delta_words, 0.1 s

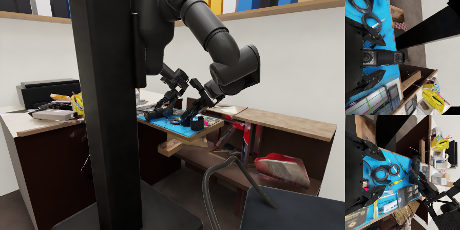R 78 342 1025, -53 71 47, 66 0 75, 88. L -83 352 1138, -58 71 -41, -58 0 82, 89. Camera 388, 0 30 95, 100 0 0

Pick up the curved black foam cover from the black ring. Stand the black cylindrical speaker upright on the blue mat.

R left 1 away 2 tipaway 0 close 28 L left 1 down 1 near 2 close 41
